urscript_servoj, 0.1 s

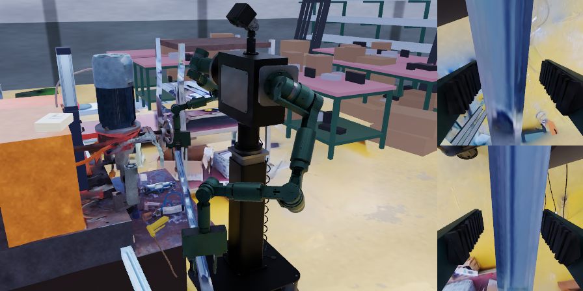R joints -153 67 139 -115 62 77 -89, 113 -595 27, 3 12 -99, 96 -28 -1, 61. L joints 62 56 -44 -82 -45 82 60, 410 441 30, -1 -1 -100, -96 27 0, 61. Torso joints 20. Base. Camera 862 1464 904, -42 -84 -34, -90 44 0
servoj([-2.6663, 1.1771, 2.4321, -2.0091, 1.0816, 1.3517, -1.5544]) # right
rq_move(59) # right
servoj([1.0774, 0.9794, -0.7746, -1.4324, -0.7820, 1.4342, 1.0402]) # left
rq_move(61) # left
set_torso([0.020])
set_base([0.000, 0.000, 0.0000])

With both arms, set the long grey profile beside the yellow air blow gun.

servoj([-2.6662, 1.1793, 2.4323, -2.0093, 1.0816, 1.3482, -1.5567]) # right
rq_move(192) # right
servoj([1.0774, 0.9805, -0.7743, -1.4304, -0.7803, 1.4285, 1.0425]) # left
rq_move(193) # left
